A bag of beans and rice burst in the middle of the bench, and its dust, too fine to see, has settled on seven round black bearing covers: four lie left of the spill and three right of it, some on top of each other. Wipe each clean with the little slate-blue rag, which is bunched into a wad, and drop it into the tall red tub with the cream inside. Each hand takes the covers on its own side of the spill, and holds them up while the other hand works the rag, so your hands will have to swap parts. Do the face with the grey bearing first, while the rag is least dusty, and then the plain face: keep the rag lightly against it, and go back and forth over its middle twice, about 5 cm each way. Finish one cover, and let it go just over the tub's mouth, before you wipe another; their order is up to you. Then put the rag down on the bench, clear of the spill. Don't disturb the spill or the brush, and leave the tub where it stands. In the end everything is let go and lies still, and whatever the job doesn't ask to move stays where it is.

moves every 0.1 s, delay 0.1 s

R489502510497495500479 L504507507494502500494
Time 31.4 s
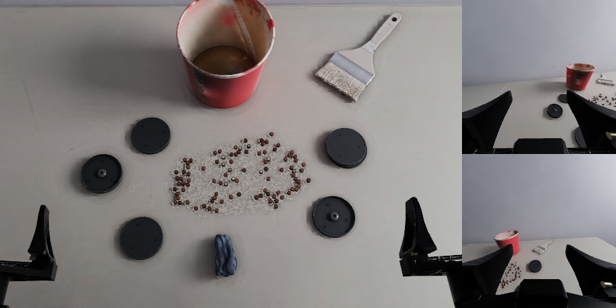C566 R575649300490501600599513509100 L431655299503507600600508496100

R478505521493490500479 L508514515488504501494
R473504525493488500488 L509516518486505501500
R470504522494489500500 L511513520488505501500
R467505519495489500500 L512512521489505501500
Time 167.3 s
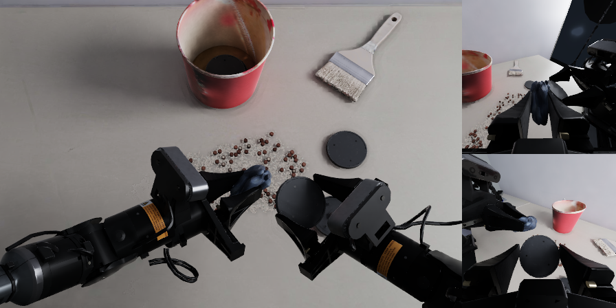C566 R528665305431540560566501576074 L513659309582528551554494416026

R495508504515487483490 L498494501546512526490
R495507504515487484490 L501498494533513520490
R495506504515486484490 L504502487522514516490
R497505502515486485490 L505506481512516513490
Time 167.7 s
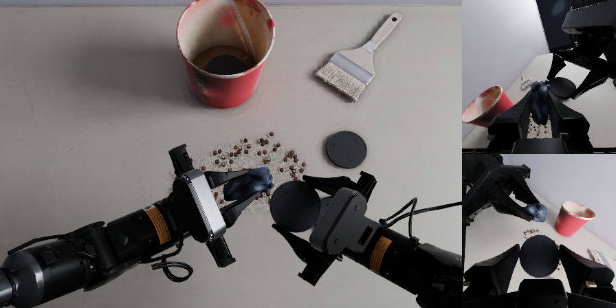C566 R526670305430546554551479583074 L513659308583529548535542416026

R498503501514487487490 L506507479508517512490
R498501501511490490490 L504504484505513508490
R499501501511491491490 L502503488503511507490
R500501501510492492490 L501502491502510506490
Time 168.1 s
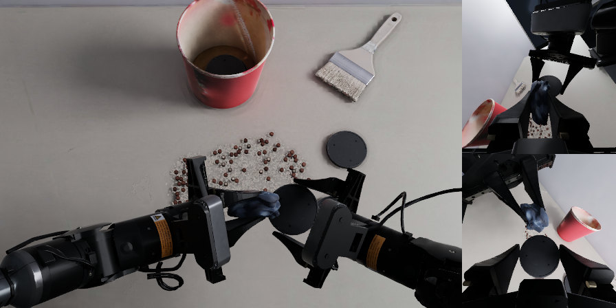C566 R525672304429549550534462586074 L515662301586537535512552415026

R501501500510492492490 L501502492502510506490
R501500500508494494490 L500500494502507504490
R501501500508494493490 L500501494501507505490
R502501499509493493490 L499501494501508506490
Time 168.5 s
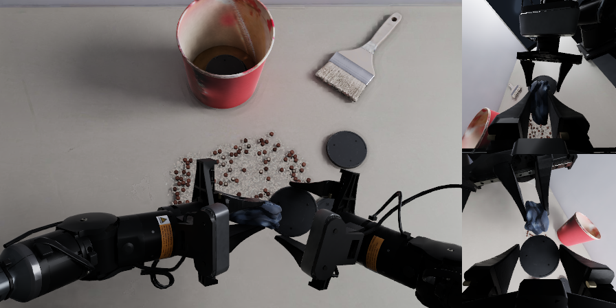C566 R525673304429551548523452585074 L516663299587542527499556417026

R502502498510492491490 L499502493501510507490
R502502499507494494490 L499502494501508505490
R502500500504497497490 L499500496500504502490
R502499502 L500499497
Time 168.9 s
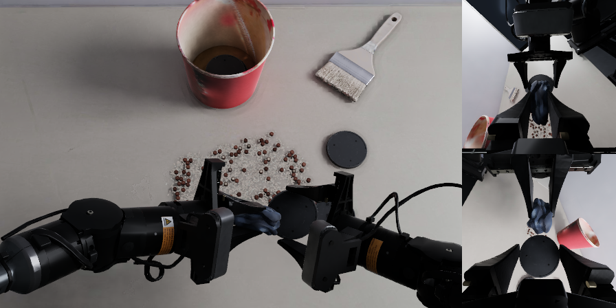C566 R525674302428552546512444582074 L515664298585549520485558420026

R502499502 L501498497497500498490
R502499502 L501497498497499497490
R502499502 L501497498497499497490
R502499502 L501497498498500498490
